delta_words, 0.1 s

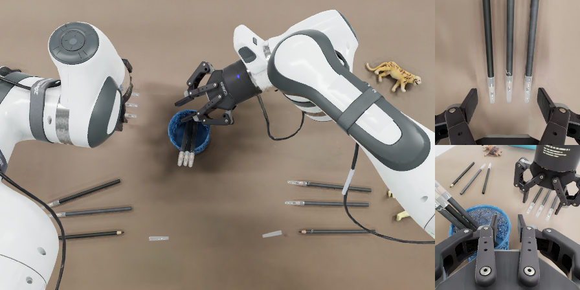R -60 773 166, -83 46 -32, -36 1 93, 32. L -201 859 200, -1 100 -2, 13 2 99, 80. Camera 883, 1 99 12, 100 -1 0

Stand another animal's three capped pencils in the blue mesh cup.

R left 4 down 5 away 1 tipaway 1 cw 1 tipright 1 open 1 L right 2 down 10 away 2 tipaway 1 tipright 1 open 1
